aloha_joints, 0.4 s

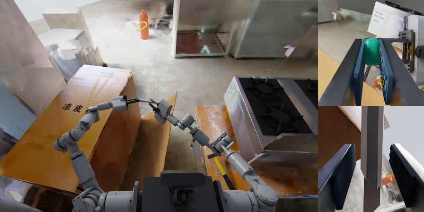R joints -26 102 43 -58 19 26 -41, 663 139 236, 75 66 -8, 39 -34 86, 31. L joints -27 60 76 -59 -62 -77 -78, 645 238 285, 31 -95 -9, -90 -32 29, 11. Camera -75 79 1106, 63 0 -78, -1 -100 0
[-0.479, 1.047, 1.334, -1.034, -1.083, -1.336, -1.362, 0.12, -0.462, 1.778, 0.748, -1.020, 0.340, 0.462, -0.708, 0.33]

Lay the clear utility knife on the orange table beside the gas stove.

[-0.479, 1.047, 1.336, -1.035, -1.083, -1.336, -1.362, 0.54, -0.460, 1.778, 0.747, -1.020, 0.342, 0.462, -0.710, 0.00]
